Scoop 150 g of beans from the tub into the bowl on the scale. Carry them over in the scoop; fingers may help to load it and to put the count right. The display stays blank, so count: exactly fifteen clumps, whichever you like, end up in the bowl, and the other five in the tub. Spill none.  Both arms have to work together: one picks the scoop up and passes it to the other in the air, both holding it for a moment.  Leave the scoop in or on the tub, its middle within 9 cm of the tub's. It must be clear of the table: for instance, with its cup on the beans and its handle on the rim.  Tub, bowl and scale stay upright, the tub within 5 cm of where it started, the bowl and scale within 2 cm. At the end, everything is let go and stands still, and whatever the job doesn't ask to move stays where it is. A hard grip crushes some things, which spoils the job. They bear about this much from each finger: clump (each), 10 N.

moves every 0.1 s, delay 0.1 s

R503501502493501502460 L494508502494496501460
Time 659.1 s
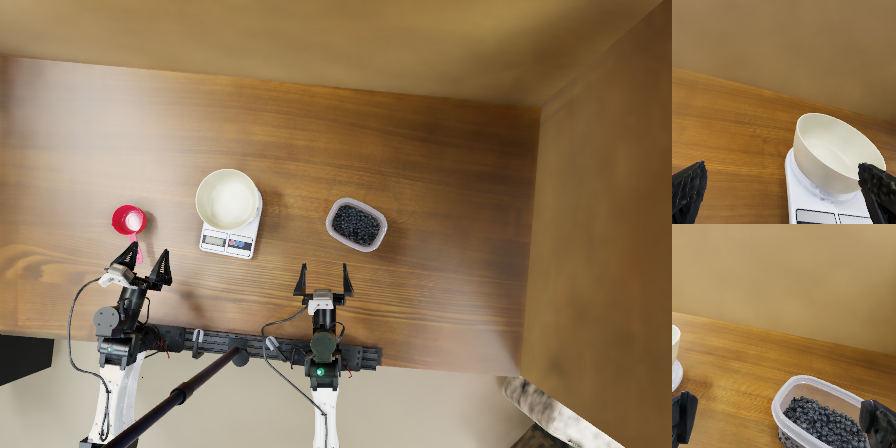C586 R494787244501504600599488500092 L388787257527509596593471476092

R505502504485503504460 L488515503487492502460
R508498506481504506460 L483518504483489504478
R510487507484506508474 L479508503485488504500
R510487508484507509487 L478500503488487505500
R510490510483507509500 L478500502488487505500
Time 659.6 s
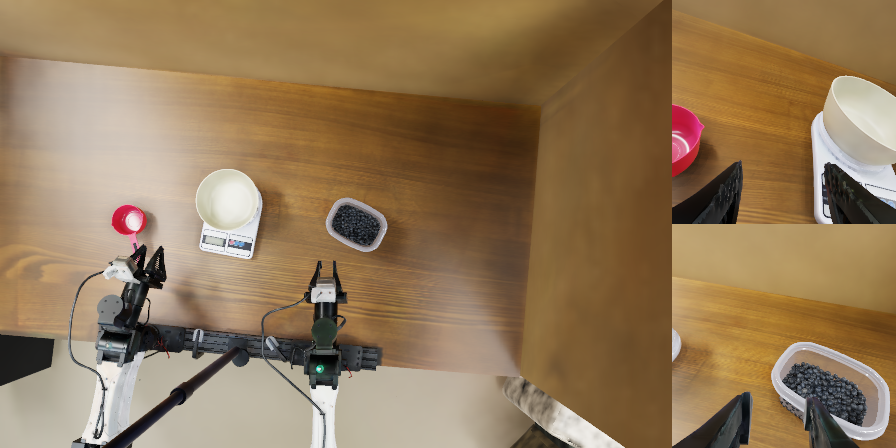C586 R496792245504533594600492499027 L383800257517537591596472493049

R511491512484508509500 L476501501488486506500
R512491513484509509500 L475501500488487507500
R511493514484510509500 L475500500487487508500
R512494516485510509500 L475499499487487508500
R514496517485511509500 L475498499487487509500
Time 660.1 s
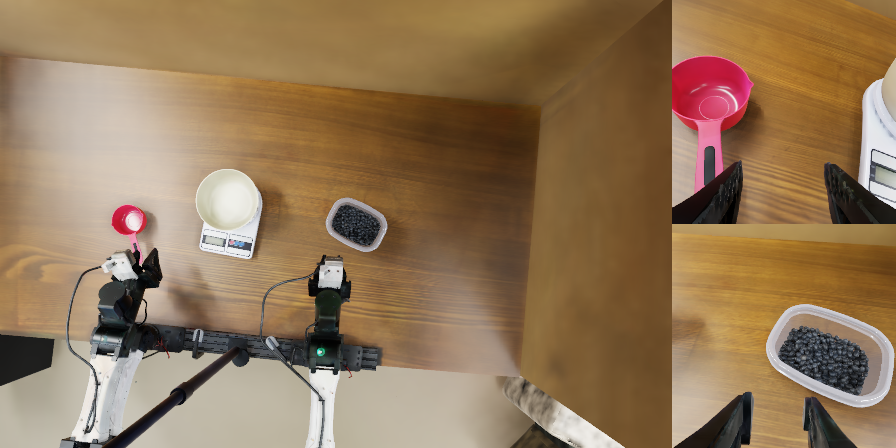C586 R499794248506561579600501491027 L376810254500561579598483512049

R515497517484512508500 L474498498488487510500
R514498518485512508500 L473497497488487510500
R515499519485512507500 L474496496488487510500
R516503519485512507500 L480491501494490508500
R516504519485513507500 L487486506501493505500
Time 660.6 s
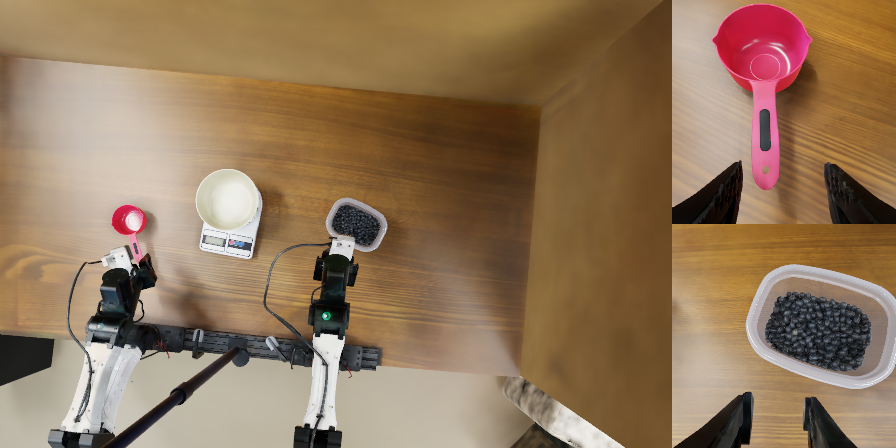C586 R503799253507583555597506478027 L368816250483577561597501526049

R515505519486512506500 L491484507504495502500
R514505517488511505500 L494484507504497501500
R513503515491510504500 L495485507504497500500
R512502513494509503500 L496485507504497500500
R510500512495508502500 L497488506503498500500
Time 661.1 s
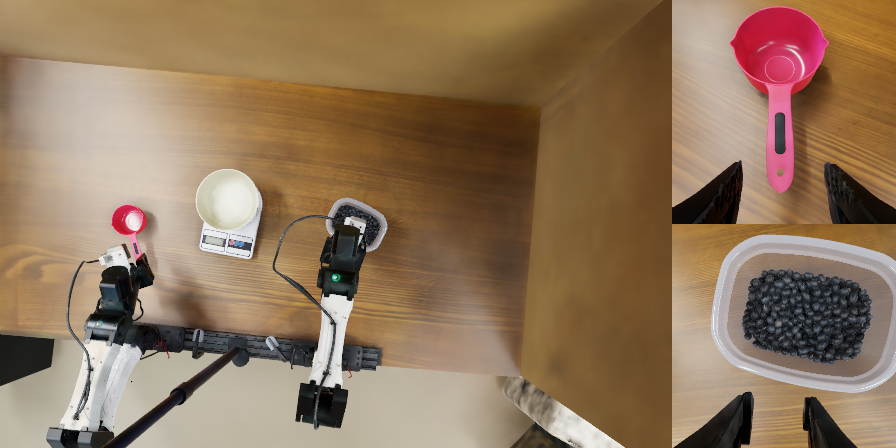C586 R506804257506594535594506467027 L366813251480576562596502528049

R509500510496507501500 L498494503
R509500510496507501500 L498498501
R510500509496507501500
R510501509496507501500
R509499508498506500500
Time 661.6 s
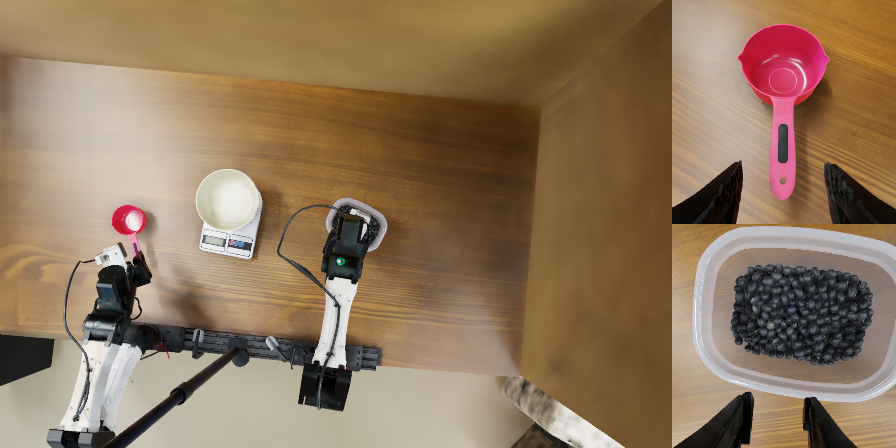C586 R508806259505597525592505462027 L365812251479575563595502530049

R508497507500505500500
R507495506501504499500
R507494506501503499500
R506495506501503499500
R506495506501503499500
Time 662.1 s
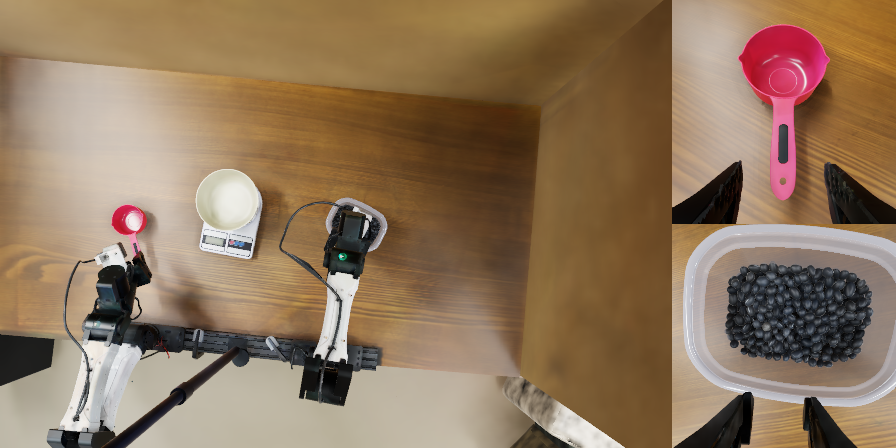C586 R508806260505597524592505460027 L365812251479575563595502530049

R505496504
R503498502
R502499501
hold
hold
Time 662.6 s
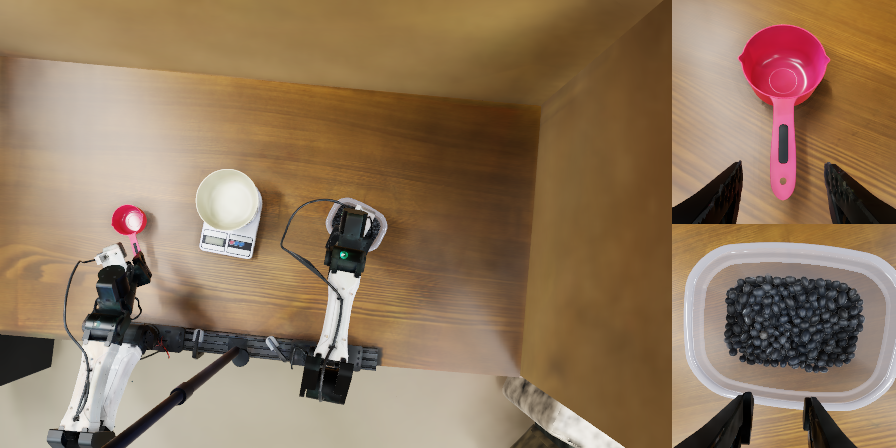C586 R509806261506597525591505458027 L365812251479575563595502530049

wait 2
R505498501505504501500 L500511503503500500500
R510496502509507503500 L498522505506499500500
R513495501513510504500 L497536501504499500500
R511496496513510506500 L497546493
R503498495508506506500 L499542492492500501500
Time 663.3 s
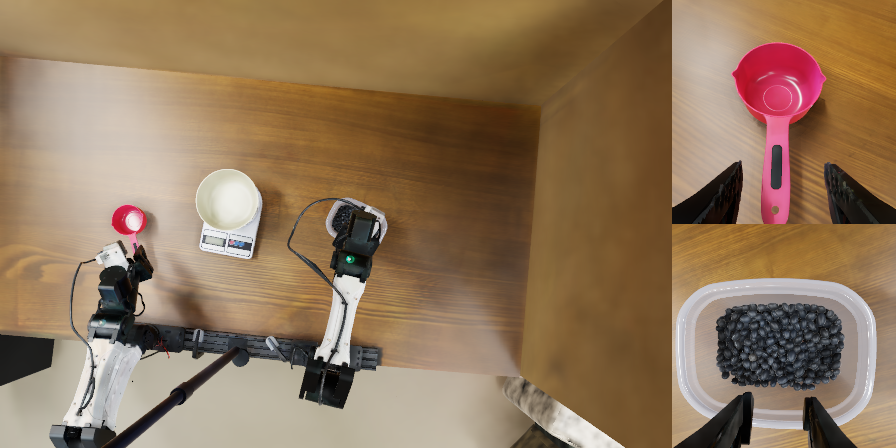C586 R516804264509593536586511450027 L364816256479568570595497532049

R496501494504502505500 L500538491487501502500
R492503495502500504500 L500528491490501501500
R493503495501499503500 L500518492494501501500
R494502496 L500511493
R494502496 L500510493
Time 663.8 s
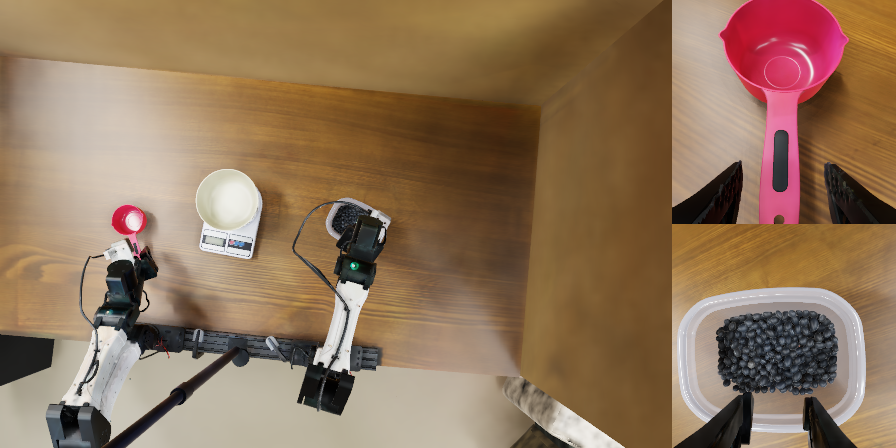C586 R516803263508592538584515447027 L364823255479574563595501531049

R495501496 L500509493
R497501498 L500510493
L500509494498501501460
L500506496499501501460
L500503498500500500474
